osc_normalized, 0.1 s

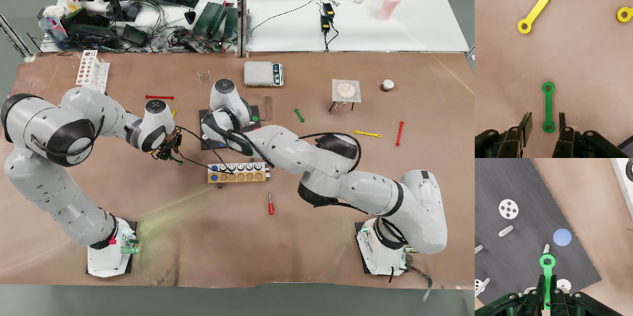R 456 128 74, 10 14 -99, -91 42 -4, 9. L 345 312 52, 1 0 -100, 83 -56 1, 35. Camera -300 28 1286, 45 0 -89, 0 -100 0

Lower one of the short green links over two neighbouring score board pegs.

[-0.001, -0.003, 0.001, 0.000, 0.000, 0.000, 0.99, 0.000, 0.000, 0.000, 0.000, 0.000, 0.000, 0.19]
